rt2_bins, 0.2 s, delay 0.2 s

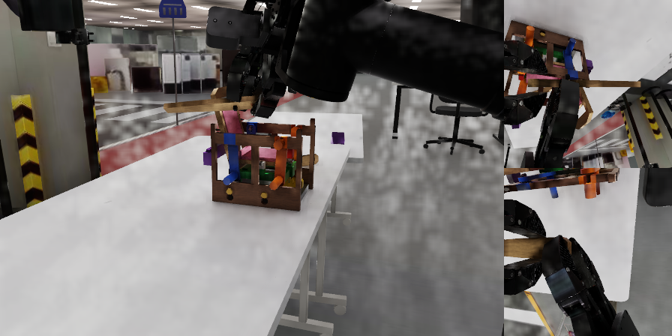R 420 98 233, 16 56 -82, 2 83 56, 30. L 377 101 231, 48 -69 -54, 10 -57 82, 26. Camera 174 842 318, 27 -92 -27, -96 -28 0

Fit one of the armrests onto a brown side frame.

0 128 128 128 128 128 128 255 113 136 145 125 126 124 187
